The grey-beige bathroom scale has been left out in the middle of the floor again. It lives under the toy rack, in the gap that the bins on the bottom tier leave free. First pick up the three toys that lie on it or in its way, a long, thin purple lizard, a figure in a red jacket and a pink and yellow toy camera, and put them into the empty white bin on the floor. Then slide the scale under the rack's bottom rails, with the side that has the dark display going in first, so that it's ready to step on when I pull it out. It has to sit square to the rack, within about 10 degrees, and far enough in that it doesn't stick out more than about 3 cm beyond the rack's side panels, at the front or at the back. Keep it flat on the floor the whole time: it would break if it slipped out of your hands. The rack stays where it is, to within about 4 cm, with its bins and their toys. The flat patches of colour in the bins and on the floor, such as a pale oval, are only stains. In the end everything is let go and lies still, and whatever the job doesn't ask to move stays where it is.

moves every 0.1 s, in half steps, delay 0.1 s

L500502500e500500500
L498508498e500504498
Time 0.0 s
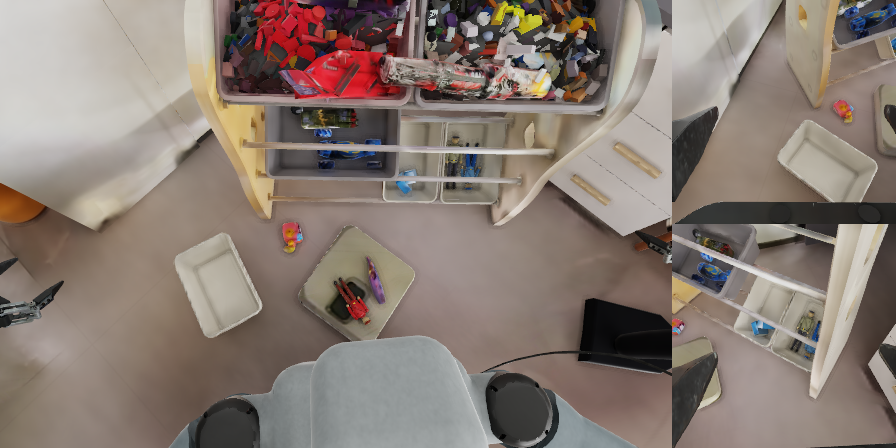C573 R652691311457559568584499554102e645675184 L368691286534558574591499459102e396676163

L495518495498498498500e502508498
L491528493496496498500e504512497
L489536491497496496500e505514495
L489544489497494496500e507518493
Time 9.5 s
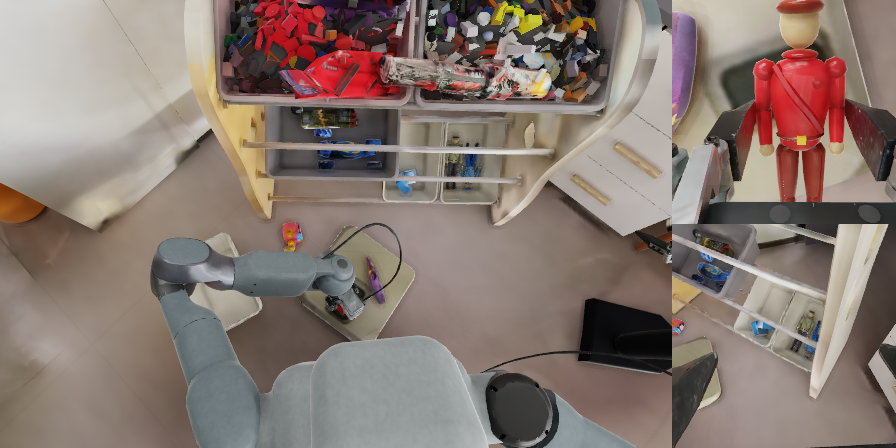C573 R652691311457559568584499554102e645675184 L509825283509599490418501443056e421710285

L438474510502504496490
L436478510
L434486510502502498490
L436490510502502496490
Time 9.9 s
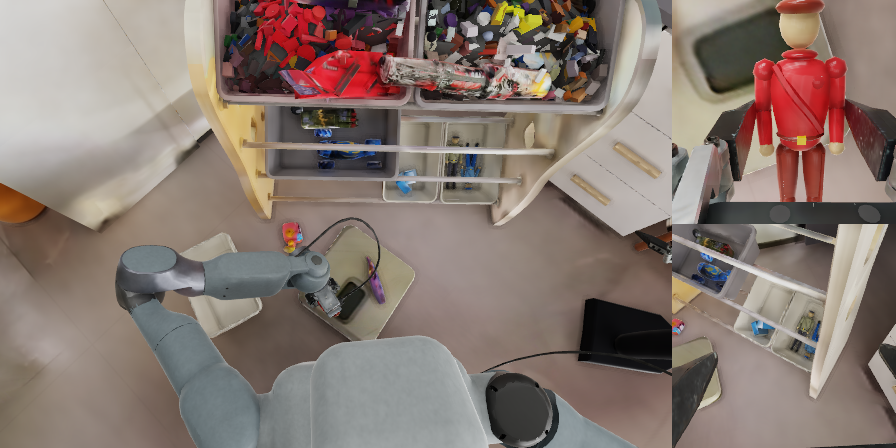C573 R652691311457559568584499554102e645675184 L494819285511599491417504445056e407702278

L432494509
L432498511502502496490
L434500512
L430500509502500498490
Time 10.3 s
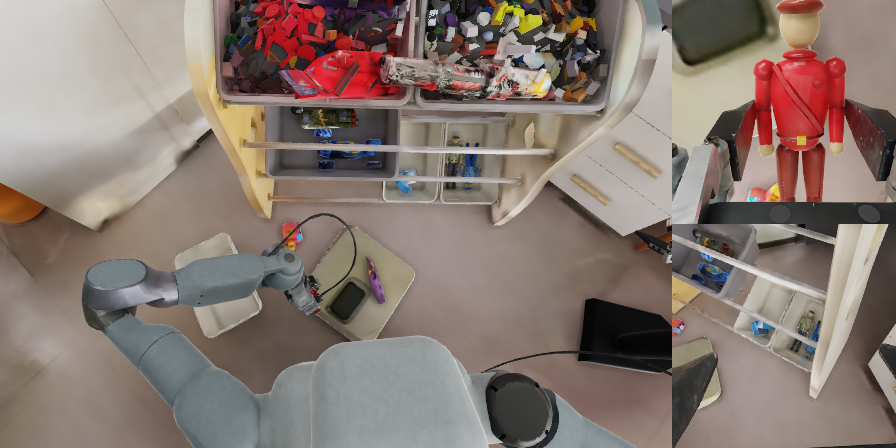C573 R652691311457559568584499554102e645675184 L482818287514599492416507447056e397696271

L432500513502502498490
L430502511502502498490
L429502515502500496490
L428502513
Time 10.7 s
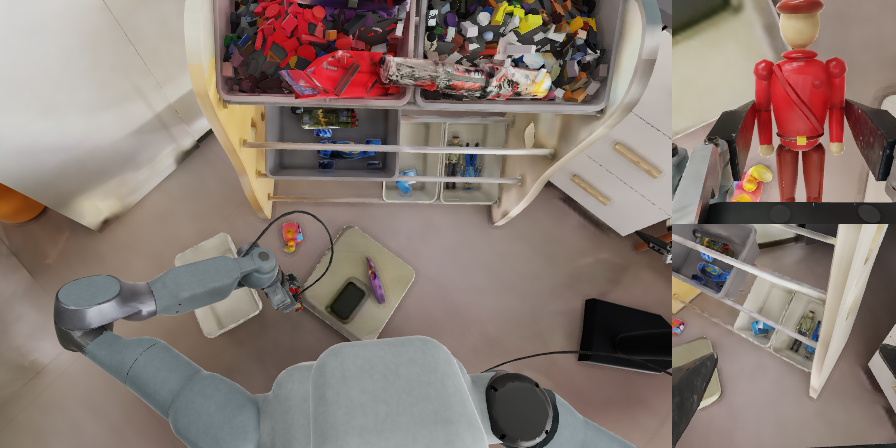C573 R652691311457559568584499554102e645675184 L468818289516599493415510448056e390691261

L427502515502500498490
L429500515
L426502515502500498490
L427502517
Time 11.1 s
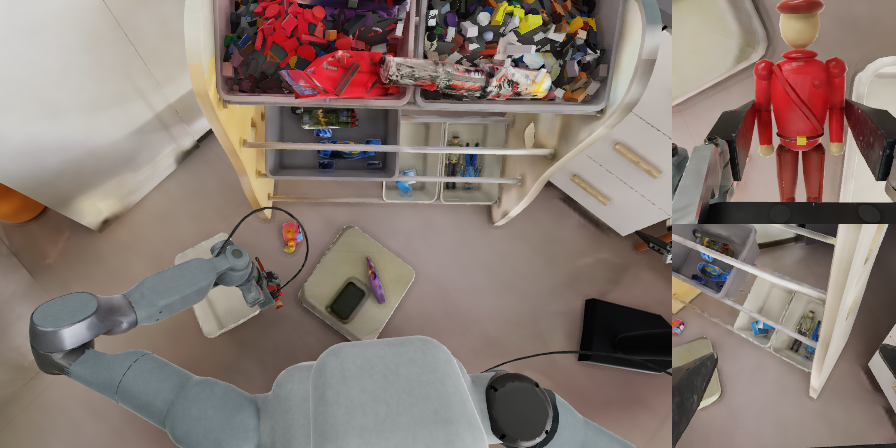C573 R652691311457559568584499554102e645675184 L453818291518598494414513450056e384687251

L426502513502500498490
L427500515
L426502515502500498490
L427502517
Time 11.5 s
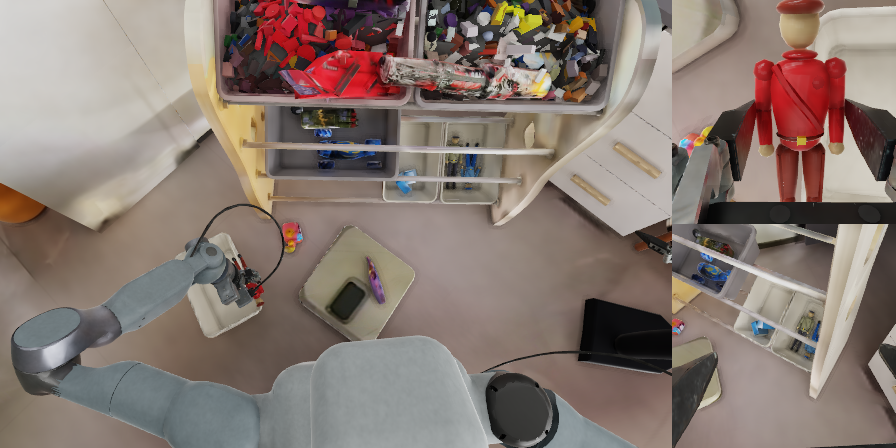C573 R652691311457559568584499554102e645675184 L440818292520598494414515451056e381684244

L426510513502500498490
L428516513
L432532509502500498490
L440544508
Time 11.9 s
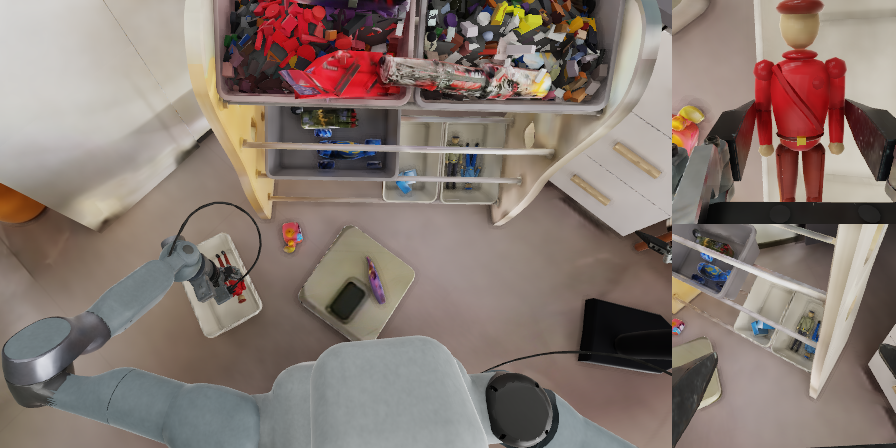C573 R652691311457559568584499554102e645675184 L425820296522597496414518453056e380684240

L453558502
L467566504
L480570499
L484572500
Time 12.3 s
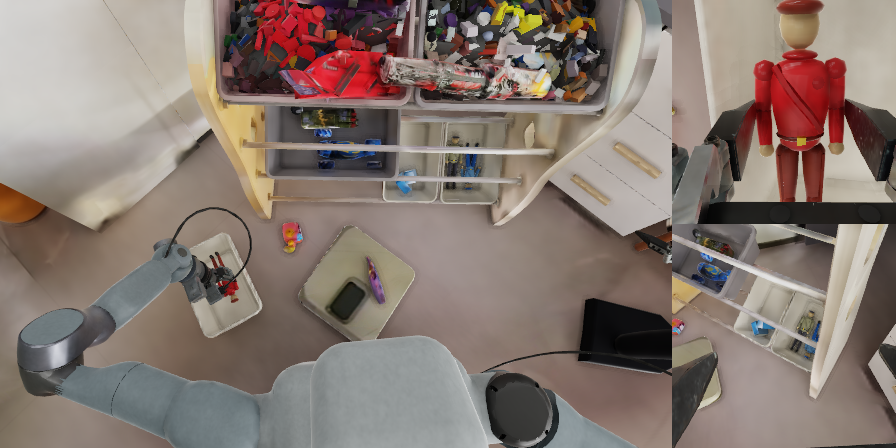C573 R652691311457559568584499554102e645675184 L418832297523597497414519453056e382688245

L490572499e524532547
L490572499e526532548
L490570497
L490570499
